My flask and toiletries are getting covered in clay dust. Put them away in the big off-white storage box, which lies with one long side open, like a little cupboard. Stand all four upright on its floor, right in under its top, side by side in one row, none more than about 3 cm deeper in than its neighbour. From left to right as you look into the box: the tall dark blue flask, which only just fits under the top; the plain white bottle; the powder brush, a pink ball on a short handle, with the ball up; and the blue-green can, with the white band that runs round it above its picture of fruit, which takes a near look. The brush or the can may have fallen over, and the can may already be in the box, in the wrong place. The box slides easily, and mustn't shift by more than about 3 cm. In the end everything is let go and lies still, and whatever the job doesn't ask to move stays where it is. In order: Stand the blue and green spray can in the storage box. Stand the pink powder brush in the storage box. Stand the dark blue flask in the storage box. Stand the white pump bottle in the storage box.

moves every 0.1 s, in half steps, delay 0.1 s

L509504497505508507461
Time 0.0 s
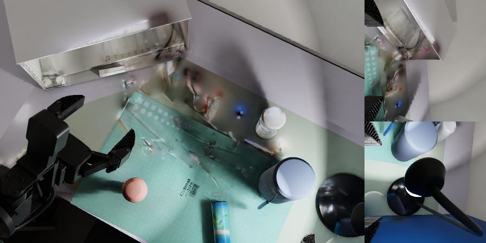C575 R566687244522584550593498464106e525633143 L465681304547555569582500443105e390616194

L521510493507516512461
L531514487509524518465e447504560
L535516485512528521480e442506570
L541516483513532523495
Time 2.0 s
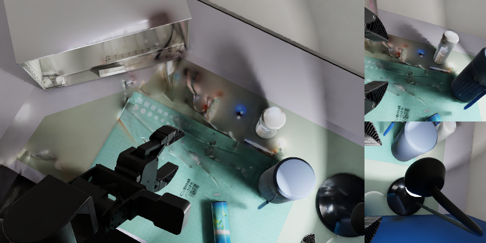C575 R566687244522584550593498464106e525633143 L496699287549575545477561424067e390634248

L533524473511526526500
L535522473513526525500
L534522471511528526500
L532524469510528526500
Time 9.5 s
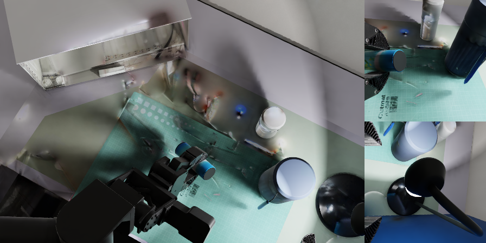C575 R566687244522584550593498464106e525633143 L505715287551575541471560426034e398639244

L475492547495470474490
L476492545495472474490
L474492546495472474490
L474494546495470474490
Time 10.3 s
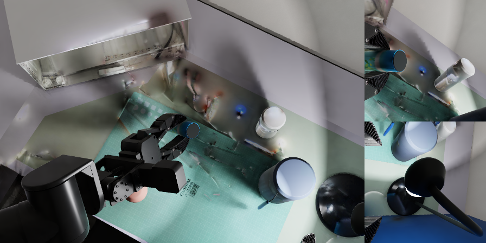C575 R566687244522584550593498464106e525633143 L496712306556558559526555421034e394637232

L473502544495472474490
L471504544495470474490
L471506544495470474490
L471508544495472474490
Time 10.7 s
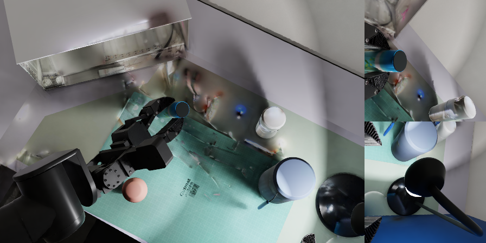C575 R566687244522584550593498464106e525633143 L492711316554549569552545427034e397638228

L469508545495472474490
L472506546495470474490
L475506547495470474490
L475506547495472474490e520512514
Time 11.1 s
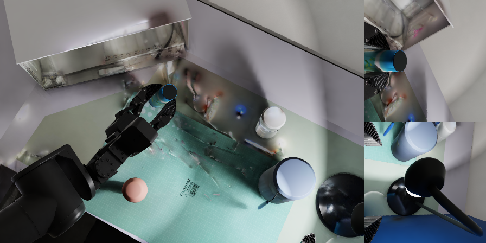C575 R566687244522584550593498464106e525633143 L486713325547542577573530439034e403640226

L473506548497472474490e517510524
L478504544498476477490
L489504523497484486490
L489502523498486488490
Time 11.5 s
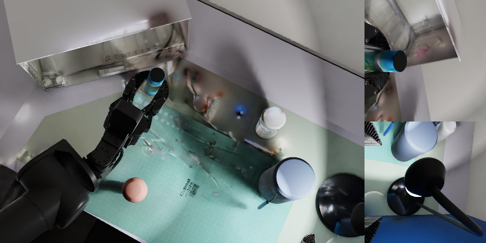C575 R566687244522584550593498464106e525633143 L481714333539538584586517452034e407642229

L488502526498486484490e504504524
L488502526499486485490e500504530
L494502519498490490490
L503500508498496494490
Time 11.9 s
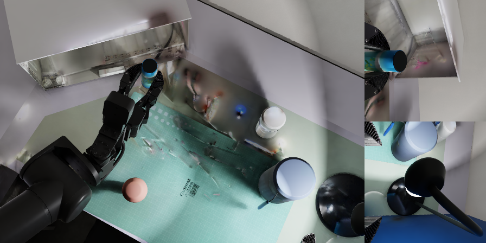C575 R566687244522584550593498464106e525633143 L479714337534535587592508461034e408643232

L500500506499496496490
L495500510500494494490e498500518
L494500513499492492490e497502522
L498500511499494492490
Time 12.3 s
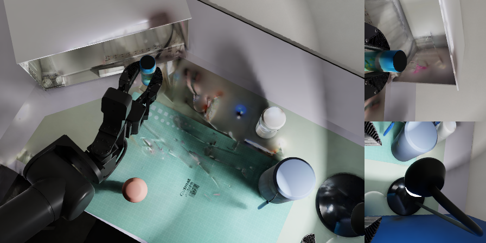C575 R566687244522584550593498464106e525633143 L477715339532535588594504465034e409644233

L500500511499494492490
L500500506501496496490
Le497500510
Le495498508
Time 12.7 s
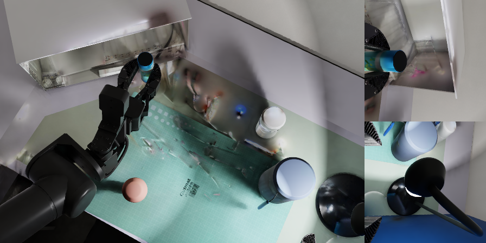C575 R566687244522584550593498464106e525633143 L476715341530534589595500468034e410644235

L504500499
L504500499
L504500499
L504500499
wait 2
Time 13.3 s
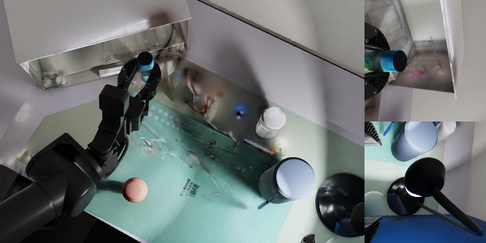C575 R566687244522584550593498464106e525633143 L477715341530533589595500468034e410644236

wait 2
L507502521
L515504541
L519500559
L519500563
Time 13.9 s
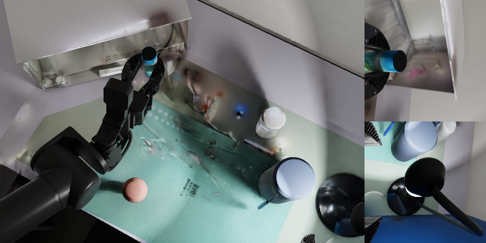C575 R566687244522584550593498464106e525633143 L480716347531533589594500467034e413645241

L517500564e524502555
L517500564e524500560
L518498562
L518498555
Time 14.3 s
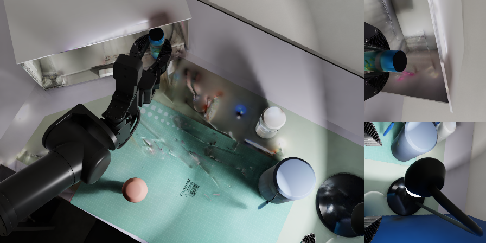C575 R566687244522584550593498464106e525633143 L483716359530533589595500468034e419646250

L512500538
L509502531
L506502530
L506500528e511494530
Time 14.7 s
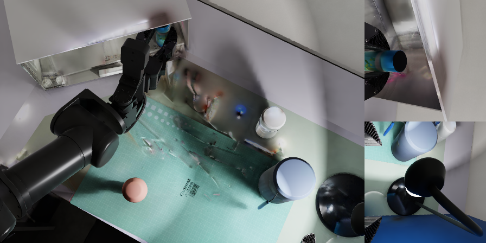C575 R566687244522584550593498464106e525633143 L486717366531534589594501467034e423645256

L503498525e505494530
L502500518
L503500514
L502506510
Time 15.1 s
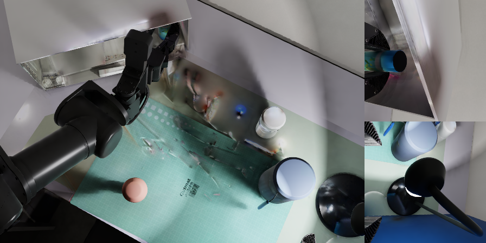C575 R566687244522584550593498464106e525633143 L487716370530533589595501468034e426644260

L503510508
L501514508
L500508506
L498506501e497496510
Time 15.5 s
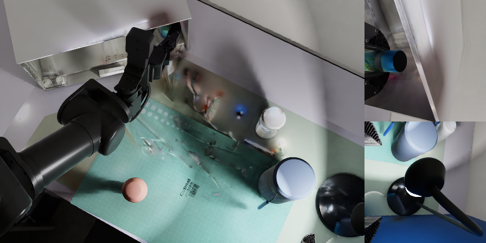C575 R566687244522584550593498464106e525633143 L488717371531532589595500468034e429644262

L495506498e492498507
L497506497
L495506498
L495506498
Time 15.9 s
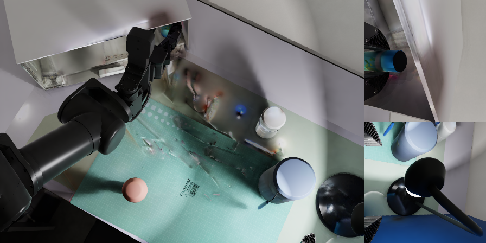C575 R566687244522584550593498464106e525633143 L488717371531533589595500467034e429644263

L495506498
L496506499
L496506499
L496506499
L497504497
L497504497
L497504497
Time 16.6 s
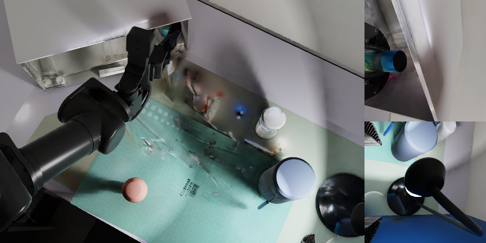C575 R566687244522584550593498464106e525633143 L488717371531533589595500468034e428644263

L497504497
L497504497
L497504499
L497504499
L499504498
L499504498
L499504498
L499504498
L499504498
L499504498498500501517
L499504498498500501517
L499502498498500501515
L506486506503500497506
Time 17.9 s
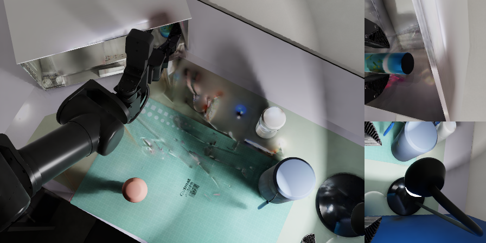C575 R566687244522584550593498464106e525633143 L487720370530535589595501468048e428644263

L507486508
L506492504
L506492504
L501496504
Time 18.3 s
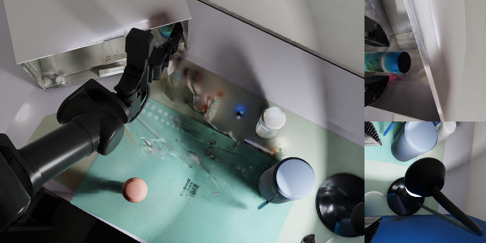C575 R566687244522584550593498464106e525633143 L487719371530534589595500468048e428644263

hold
hold
L494494479
L486488456
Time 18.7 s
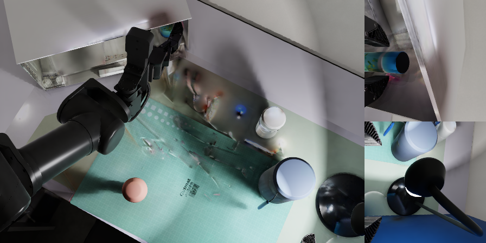C575 R566687244522584550593498464106e525633143 L487717370530533589595500468048e426644261

L477492436
L476494428
L477490425
L479488425
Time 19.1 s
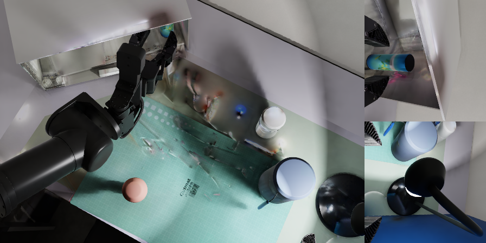C575 R566687244522584550593498464106e525633143 L483714358530533590595500469048e415644254

L483492434
L484490433499506503500
L485482429499508503500
L484482427500506500500
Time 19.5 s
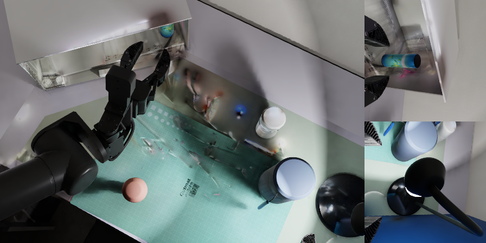C575 R566687244522584550593498464106e525633143 L479710346532533589594500466049e404642247

L488482426500508500500
L490480425499510503500
L490476425501510502500
L494488449500506500500
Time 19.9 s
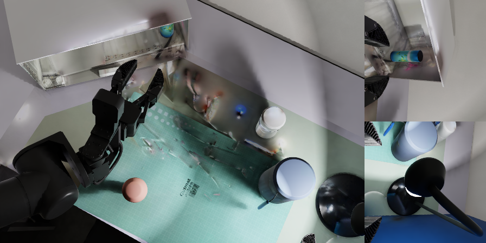C575 R566687244522584550593498464106e525633143 L477705332537532587592501461049e395638242

L492492448498506501500
L488484438500508500500
L487484424500510500500
L490494448498506501500e477482472
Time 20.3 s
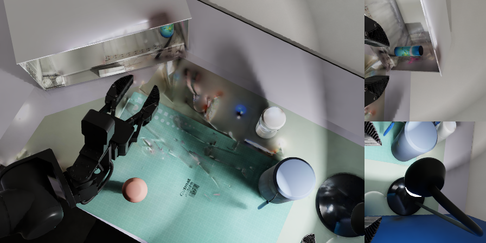C575 R566687244522584550593498464106e525633143 L476702321541532586590501457049e388634237

L490494448498506501500e479482471
L484488438500506500500
L481490424501508502500
L487498447
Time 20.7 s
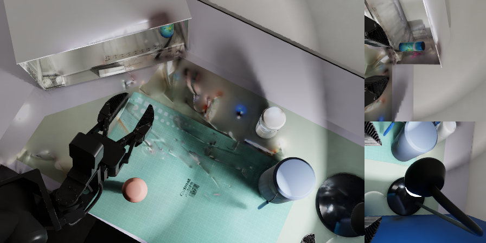C575 R566687244522584550593498464106e525633143 L473699310545531584588501453049e383629233

L487500447498504501500
L484494438500506500500
L480496420498508501500
L485500448
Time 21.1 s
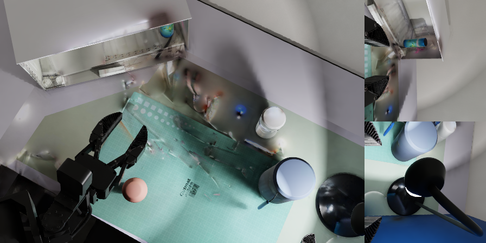C575 R566687244522584550593498464106e525633143 L470698299548531582586501450049e379625229

L485500448498506501500
L482496438500506500500
L478502421499508503500e485476465
L485504446e492484473
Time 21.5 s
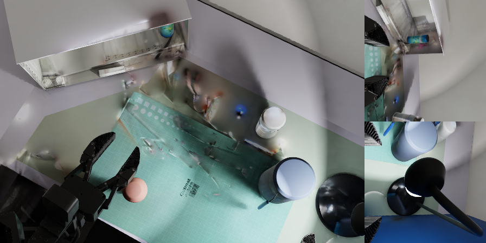C575 R566687244522584550593498464106e525633143 L468697288551531580584502446049e377622226

L484504449498504501500
L483500440502506499500
L478508423498508501500
L485508448
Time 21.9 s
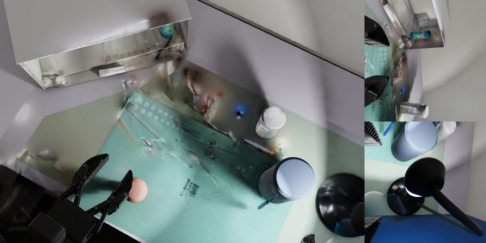C575 R566687244522584550593498464106e525633143 L465697277555530578582502442049e376619222

L491518452500508500500
L494524449503512501500
L493532445501512502500
L498522458502508499500
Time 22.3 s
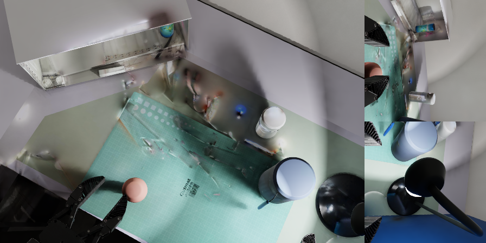C575 R566687244522584550593498464106e525633143 L463700268559530575578502438049e376619220

L499516473
L503516484500506500500
L505520492502506499500
L506520494502506499500
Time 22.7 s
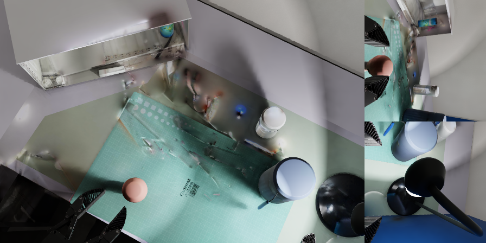C575 R566687244522584550593498464106e525633143 L463704264562528573575503434049e379622219

L506518494
L504516494500504500500
L505514492500506500500
L504514492
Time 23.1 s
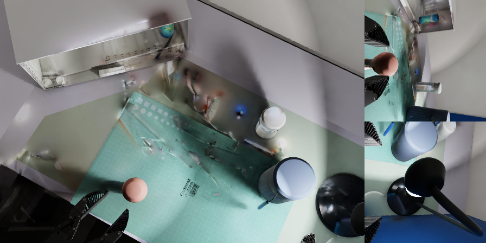C575 R566687244522584550593498464106e525633143 L464707263565528571573503432049e381624219

L504512494502504499500
L504506494
L501502497
hold
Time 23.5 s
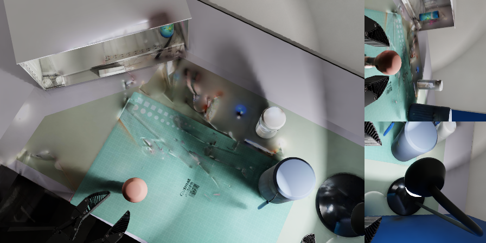C575 R566687244522584550593498464106e525633143 L465709262566527570572503431049e382626219

hold
hold
L508504505500500500533
L516508514501500502533
L520510520501500502526
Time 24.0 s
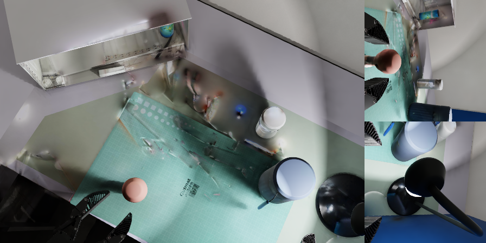C575 R566687244522584550593498464106e525633143 L466710263566528570572504431072e383626220

L523508523501500502510
L525508527
L524508525
L520506520
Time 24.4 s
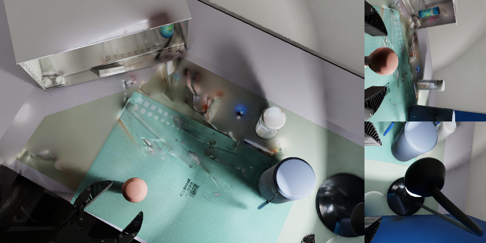C575 R566687244522584550593498464106e525633143 L471711268566528570572505431082e385628221

L511504513
L508504510
L510506511
L510506511
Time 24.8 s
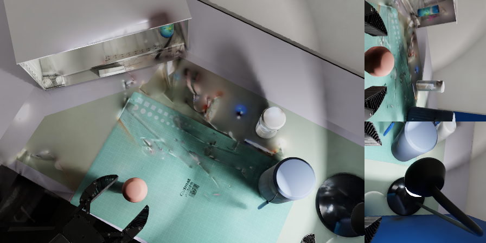C575 R566687244522584550593498464106e525633143 L473712270566528570572505431082e386630222

L510506511
L510506511
L509504512
L505504507
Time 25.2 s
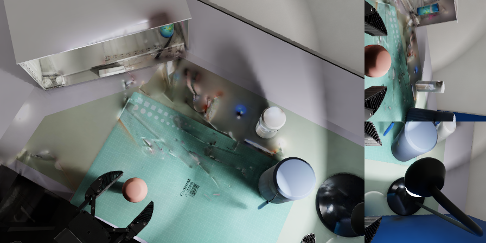C575 R566687244522584550593498464106e525633143 L475713272566528570572505431082e387631223

L501502502
hold
hold
L500502500500500500460
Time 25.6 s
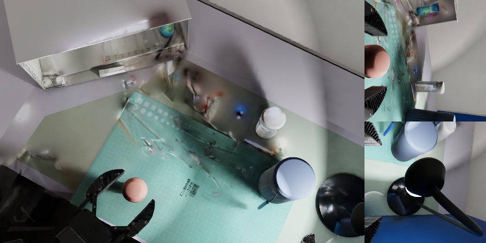C575 R566687244522584550593498464106e525633143 L475713273566528570572505431082e388631223

L500502500500500500460
L500500500500500500460
L500500500500500500460
L500500500500500500460
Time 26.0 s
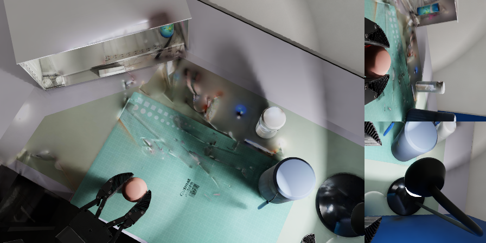C575 R566687244522584550593498464106e525633143 L475713273566528570572505431043e388631223

L500500500500500500460
L500500500500500500460
L500500500500500500460
L498482511500496500490
L494464524
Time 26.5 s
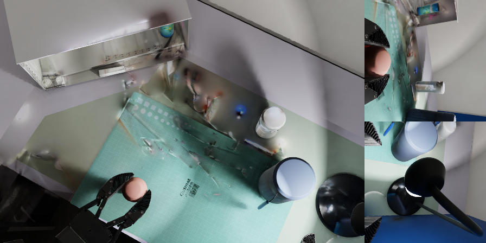C575 R566687244522584550593498464106e525633143 L475712273565528571572505431043e387631223

L486470550500490500490
L481488566500486500490
L484494567502486499490
L483494572502488499490
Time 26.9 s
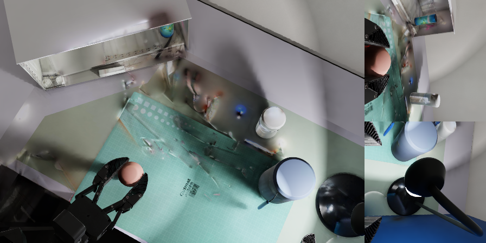C575 R566687244522584550593498464106e525633143 L472709284559528575578504437043e384629225

L483494576502486499490
L485492576502486499490
L486494573502488499490
L485494576503488501490
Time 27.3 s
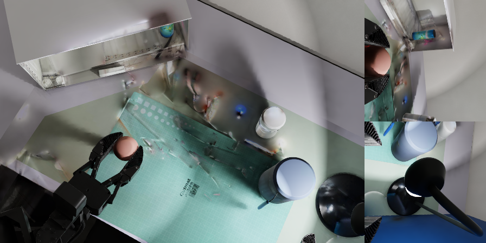C575 R566687244522584550593498464106e525633143 L469708298552528580583504445043e385630228

L482494574503486501490
L485492576502486499490e511510507
L483494576502486499490
L484492574502486499490
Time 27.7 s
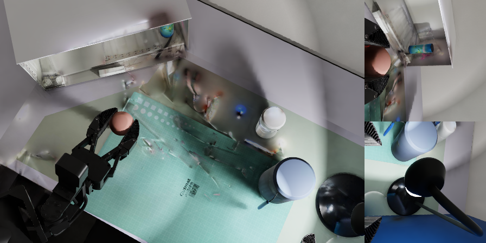C575 R566687244522584550593498464106e525633143 L466708312544528585588504453043e387632231

L485492571502486499490
L487494564502488499490
L488494555502490499490
L488496545501492502490
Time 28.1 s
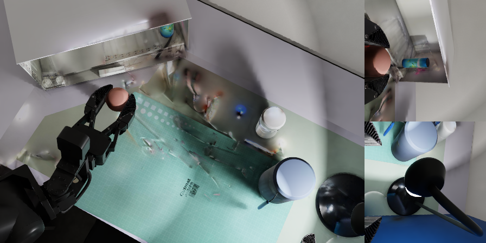C575 R566687244522584550593498464106e525633143 L463708324537528589592504460043e389634233

L494496530
L495494527502494499490
L492496526
L494498524500496500490
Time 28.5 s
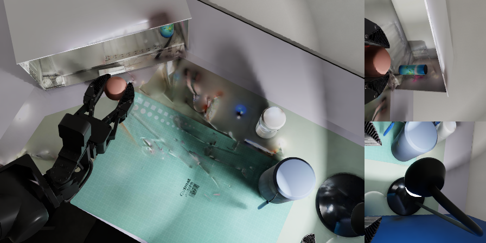C575 R566687244522584550593498464106e525633143 L462707329534528590593505463043e390635235

L494498519500496500490
L494496519
L495496521502496499490
L494498519
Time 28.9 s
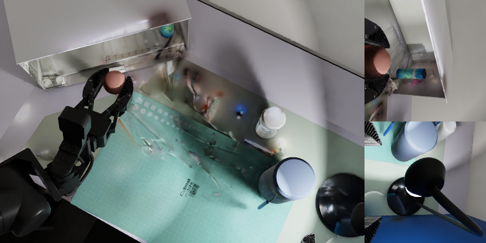C575 R566687244522584550593498464106e525633143 L461707332533528590593505465043e391635236

L495498515
L497498510
L498498505
L498498505
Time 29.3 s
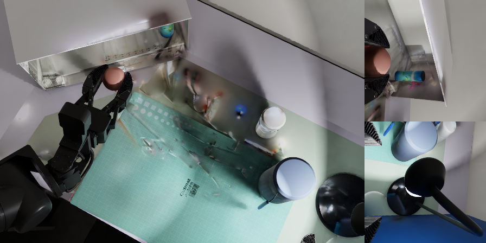C575 R566687244522584550593498464106e525633143 L461707334532527591594505466043e392636237

L497498503
L497498503
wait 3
L507502521501498502490
L515506541
L520502556
L521502558
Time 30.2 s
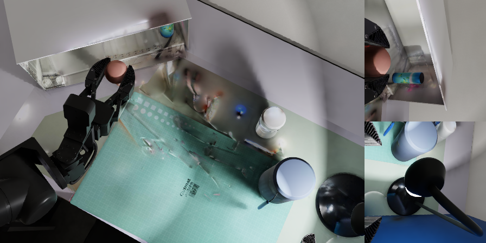C575 R566687244522584550593498464106e525633143 L463708340531528591594506466043e395638240

L521500558
L521500558
L521500558
L522500560
